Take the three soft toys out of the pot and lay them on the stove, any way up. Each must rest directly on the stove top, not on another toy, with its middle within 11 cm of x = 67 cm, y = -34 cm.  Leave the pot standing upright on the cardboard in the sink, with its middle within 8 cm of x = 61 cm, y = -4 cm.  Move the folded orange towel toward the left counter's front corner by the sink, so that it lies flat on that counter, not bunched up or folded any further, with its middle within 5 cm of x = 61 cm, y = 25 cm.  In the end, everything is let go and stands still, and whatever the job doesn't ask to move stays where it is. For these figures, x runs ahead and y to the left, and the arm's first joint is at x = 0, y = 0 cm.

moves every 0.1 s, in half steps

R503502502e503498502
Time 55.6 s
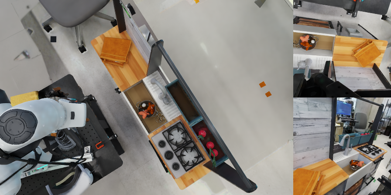C583 R438686266498598519434484574088e338616188

R518510506e515492511
R537522512498502499500e534484522
R562538520497504498500e557476538
R589558526494506499500e584468555
R612576530489506498500e607464574
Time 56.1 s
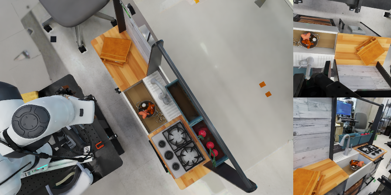C583 R445691269500598519435486575088e344614192

R633596533488506497500e632466591
R646616536486506496500e652474604
R655640536484506495500e667486615
R657660533481504496500e677504626
R654682529480502495500e683524631
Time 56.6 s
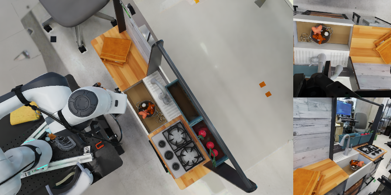C583 R466712273502599512438492578088e365610207

R648700523479502492500e684546634
R642716515479500492500e682568633
R629726505479498492500e674588631
R613732496477496491500e661606625
R598732490478494490500e647622617
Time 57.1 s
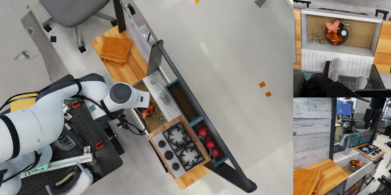C583 R488756274506600499437504578088e398622231

R582728483478492490500e630632607
R564718477481490489500e612638595
R550704473483490490500e594638585
R538684471484490491500e577632570
R529660470487490490500e559620557
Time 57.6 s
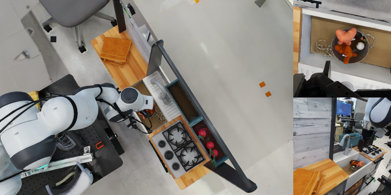C583 R494796268510599490433514573088e417645246

R524632475489490491500e545604547
R519598479492492493500e531582534
R519562488494496494500e518556524
R520528498497496494500e507532516
R520506502499498495500
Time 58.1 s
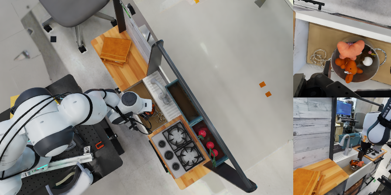C583 R494813265512598487430518570088e423658251

R519494504
R516492500
R513494498
R511494497
R508496498
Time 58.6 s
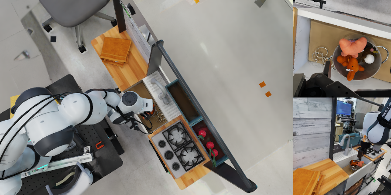C583 R496813265513598487430519569088e423658251

R506498501
hold
hold
hold
hold
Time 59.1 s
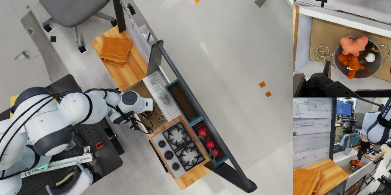C583 R496812265514598486430519569088e423658252

hold
hold
R501524494498502499483
R503544488499502497483
R503564483499502497486
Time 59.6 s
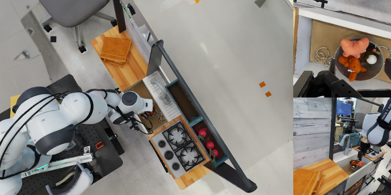C583 R496815264514598486431520570073e424660252

R502574480
R503558488
R507548492
R512540495
R514536496
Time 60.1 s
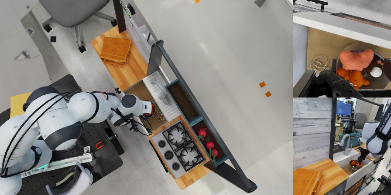C583 R496825262515598485431521569071e426669254

R514534496
R511530497
R510528499
R508524498
R507524500
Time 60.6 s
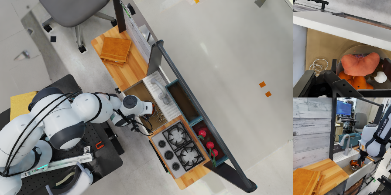C583 R497830261515598484431522569071e428674254

R507522500
R504518500
R502512501
R497508501
R497504501
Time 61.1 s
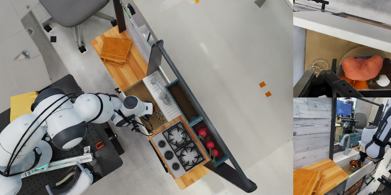C583 R498832260516597484431522569071e428676254

R496502500
R497502501
R497502501
R497502501
R496502500
R496502502
R496500502
R496500502502502501460
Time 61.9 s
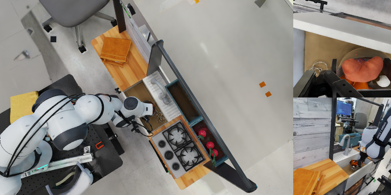C583 R498833260515598485432521570069e429676253

R498498503500500500460
R498498503500500500460
R499496502500500500460
R497498501498500499460
R498498499498500499460
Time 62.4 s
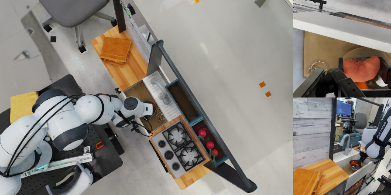C583 R498833260515598486432521570054e429676253

R498498499498500499460
hold
hold
R499498497
R499498495
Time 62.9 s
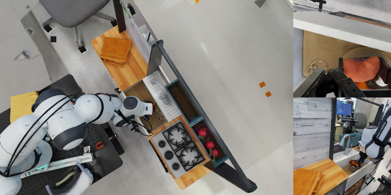C583 R497833261515598486432521570053e429676253

R499498495
R499498495
hold
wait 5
R496474502
R494450503
